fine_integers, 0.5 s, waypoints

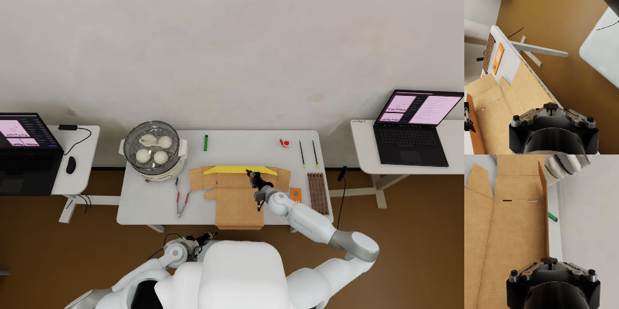R 568 -80 150, 71 45 -54, 60 1 80, 3. L 246 66 85, 41 -57 -71, -46 54 -70, 0. Camera 58 -16 1413, 43 1 -90, 3 -100 0
56808,-8001,14964,15406,19768,12844,255,24643,6551,8468,-9105,25664,-10705,0

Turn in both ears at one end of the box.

50391,-8436,15226,12058,17416,14562,0,29272,9410,8776,-4461,25986,-9000,0
